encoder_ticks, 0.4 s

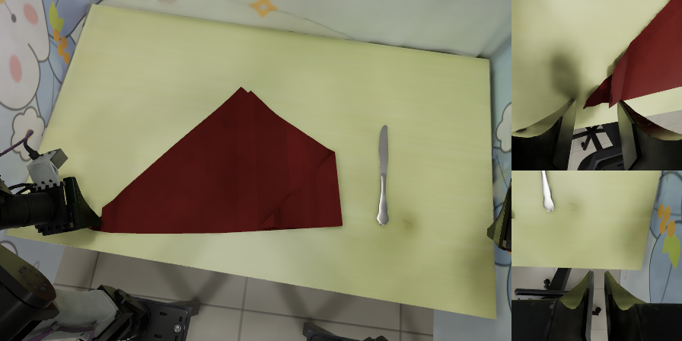R joints -33 82 86 -74 -13 -33, 246 -354 220, 40 2 -92, 5 -100 0, 11. L joints 56 95 50 -50 28 41, 167 365 24, 35 -32 -88, 22 -89 40, 44. Camera 88 -3 802, 30 6 -95, 18 -98 0
1676,2984,3024,1207,1896,1671,11,2690,3124,2617,1481,2365,2509,44

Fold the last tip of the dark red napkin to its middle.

1676,2984,3024,1207,1896,1671,11,2673,3095,2611,1429,2387,2500,44
